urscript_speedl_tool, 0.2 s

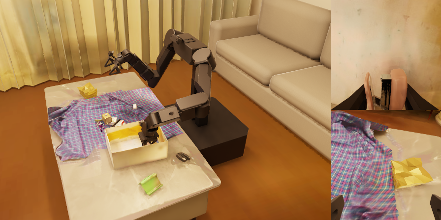R -397 962 1906, -79 54 -29, -43 -15 89, 99. L -106 1149 1323, -17 98 8, 87 11 47, 40. Base. Camera 1200, 0 56 83, 100 0 0

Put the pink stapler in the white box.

speedl(in_tool([0.000, 0.000, 0.000, 0.00, 0.00, 0.00]), a=5) # right
rq_move(2) # right
speedl(in_tool([-0.009, 0.015, 0.064, 0.00, 0.00, -0.06]), a=5) # left
rq_move(163) # left
set_base([0.000, 0.000, 0.00])
